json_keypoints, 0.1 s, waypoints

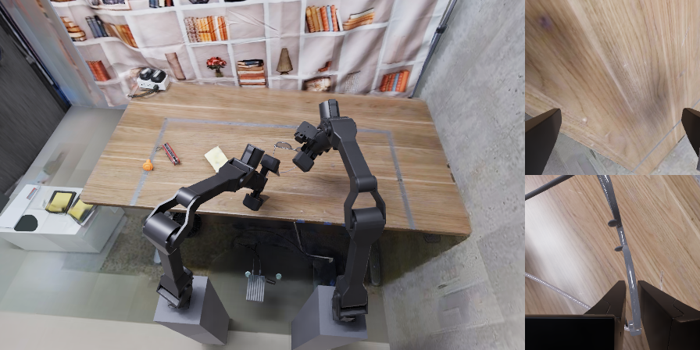R 468 -118 189, 37 34 -86, 84 -52 15, 5. L 368 -13 112, 36 -54 -76, 72 -35 60, 82. Camera -168 -2 945, 57 3 -82, 7 -100 1
{"right": {"points": [424.3, -159.2, 293.0, 457.8, -111.4, 187.4, 478.9, -124.5, 191.2]}, "left": {"points": [324.4, 52.8, 202.8, 404.5, -30.4, 142.4, 331.1, 5.3, 81.6]}}

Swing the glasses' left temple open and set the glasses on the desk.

{"right": {"points": [421.3, -154.8, 289.4, 452.2, -104.5, 184.5, 469.5, -114.3, 186.7]}, "left": {"points": [348.0, 77.4, 231.2, 424.4, 4.6, 153.2, 338.9, 44.2, 104.6]}}
